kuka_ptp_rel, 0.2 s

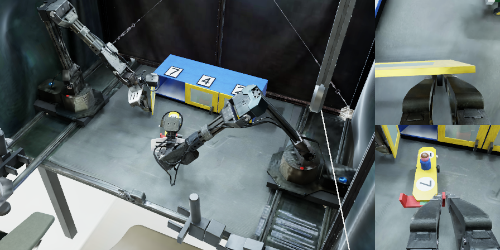R joints 32 38 2 -64 88 131, -56 -20 83, 89 27 -36, 30 -95 3, 4. L joints 12 -9 58 23 16 -32, 84 184 39, 19 -40 -90, -92 -40 -1, 8. Camera -963 -468 1076, 67 30 -68, 41 -91 0

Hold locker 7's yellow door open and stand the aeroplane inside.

R: PTP_REL {A1 -3.51, A2 2.60, A3 -5.46, A4 -0.85, A5 -0.07, A6 -3.18}
R: GRIP(0.0)
L: PTP_REL {A1 1.38, A2 -1.49, A3 1.32, A4 -7.60, A5 -0.61, A6 11.56}
L: GRIP(3.2)
